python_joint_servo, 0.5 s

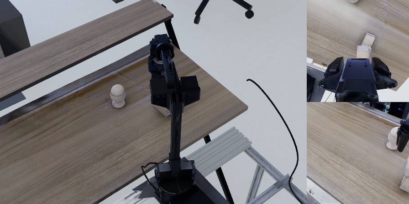R joints -31 0 16 1 76 -56, 245 -147 144, -3 1 -100, 40 -91 -2, 56. Camera -451 414 1032, 54 -41 -73, -61 -79 0
arm.servo_j([-0.548, 0.003, 0.275, 0.021, 1.323, -0.981])
arm.gripper.move(0.056)

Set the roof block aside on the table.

arm.servo_j([-0.565, 0.018, 0.307, 0.028, 1.249, -0.981])
